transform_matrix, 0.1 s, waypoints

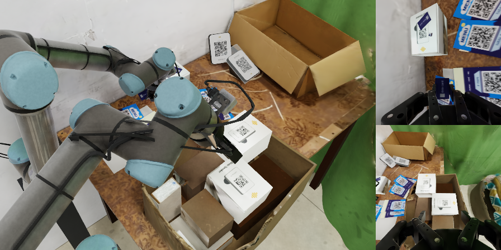R 379 -269 431, 47 2 -88, 2 -100 -1, 87. L 487 262 142, 0 47 -88, -5 -88 -47, 35. Camera -18 -615 1126, 41 50 -76, 77 -63 0
right matrix: 0.885 0.023 0.465 0.379 0.015 -1.000 0.021 -0.269 0.466 -0.012 -0.885 0.431; gripper: 0.087
left matrix: 0.999 -0.050 -0.003 0.487 -0.043 -0.880 0.474 0.262 -0.027 -0.473 -0.881 0.142; gripper: 0.035

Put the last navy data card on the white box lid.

right gripper: 0.088
left matrix: 0.999 -0.044 -0.001 0.584 -0.038 -0.880 0.473 0.318 -0.022 -0.473 -0.881 0.136; gripper: 0.000
